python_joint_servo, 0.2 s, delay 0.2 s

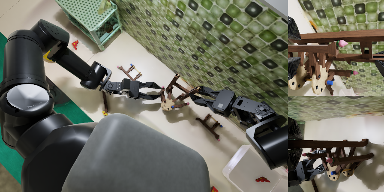R joints 59 -133 -41 -114 113 -3 -32, 380 -40 219, -10 70 -71, -99 -14 0, 16. L joints 132 119 61 -103 38 -38 26, 319 75 73, 62 -74 -25, -77 -64 -1, 31. Camera 160 37 851, 11 10 -99, 67 -74 0
right.servo_j([1.037, -2.318, -0.707, -1.985, 1.967, -0.060, -0.550])
right.gripper.move(0.016)
left.servo_j([2.307, 2.080, 1.062, -1.806, 0.659, -0.663, 0.451])
left.gripper.move(0.031)

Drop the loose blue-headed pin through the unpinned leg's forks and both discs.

right.gripper.move(0.000)
left.servo_j([2.347, 1.985, 1.020, -1.849, 0.565, -0.726, 0.459])
left.gripper.move(0.032)
